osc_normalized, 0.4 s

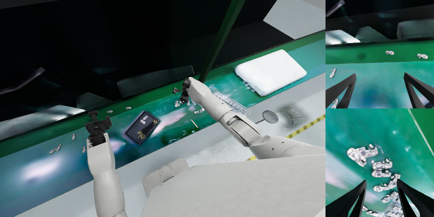R 570 -366 45, 1 -1 -100, 73 -69 1, 57. L 600 273 170, 80 7 -60, -1 -99 -14, 89. Base. Head -25 62. Camera 183 33 875, 41 -21 -89, -43 -90 2

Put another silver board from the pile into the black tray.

[-0.038, -0.002, -0.160, 0.007, 0.029, 0.099, -0.31, 0.000, 0.000, 0.000, 0.000, 0.000, 0.000, -0.99, 0.000, 0.000, 0.000, 0.000, 0.000]
